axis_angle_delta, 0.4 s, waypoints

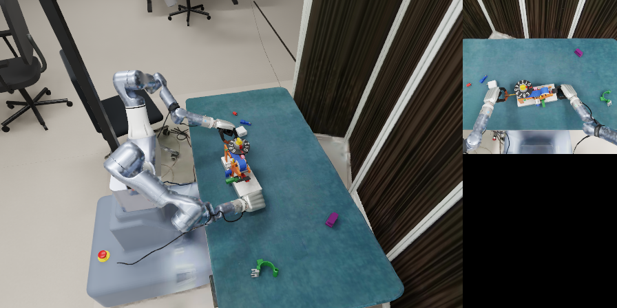R 434 -127 18, -14 83 -54, 99 17 0, 0, tips -16 102 94, -37 108 127, -34 77 77, -48 82 64, -65 80 58. L 410 195 61, 12 -66 -74, 98 18 0, 14, tips -6 102 109, 12 113 144, 13 82 71, 32 78 72, 49 80 66. Camera 225 -829 1142, 12 65 -75, 98 -19 -1

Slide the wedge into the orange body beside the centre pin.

right position: -0.4 0.9 0.1; rotation: 0.52 0.22 0.82 1.1; gripper: 0.0; thumb: 0.0 0.0 0.1; middle: 0.0 0.0 0.0
left position: 0.3 -1.4 -0.3; rotation: -0.49 0.27 0.83 0.1; gripper: 0.0; thumb: 0.0 0.0 0.0
